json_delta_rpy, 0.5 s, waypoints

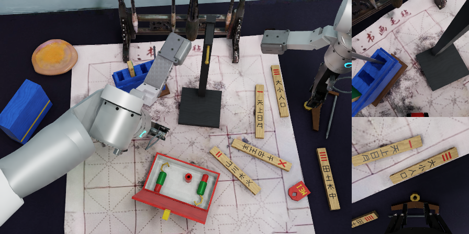R 540 -267 47, -1 0 -100, 92 -40 -1, 28. L 492 79 41, 32 -17 -93, -51 -86 -1, 23. Camera 164 52 808, 41 -3 -91, -6 -100 0

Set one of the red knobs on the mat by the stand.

{"right": {"position": {"x": 0.1, "y": 0.4, "z": -0.1}, "rotation": {"roll": 0.0, "pitch": -0.4, "yaw": -0.4}, "grip": 0.40}, "left": {"position": {"x": 0.9, "y": -3.1, "z": -2.1}, "rotation": {"roll": -0.1, "pitch": 0.1, "yaw": 0.3}, "grip": 0.00}}
